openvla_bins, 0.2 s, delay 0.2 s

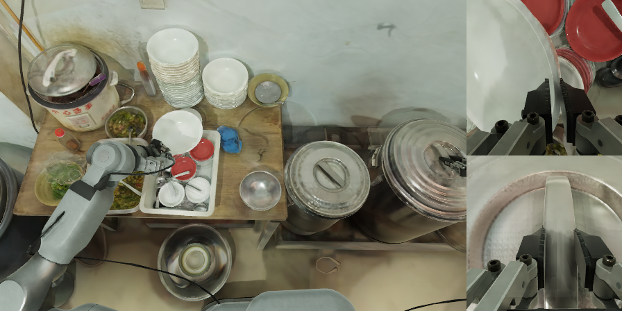R 732 9 1051, -22 -32 92, 95 -27 14, 24. L -220 -15 1015, 20 -11 97, -31 93 17, 7. Camera 1095, 0 -42 -91

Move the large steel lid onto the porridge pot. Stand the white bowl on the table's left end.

136 132 138 127 130 132 0 105 132 127 128 125 121 0
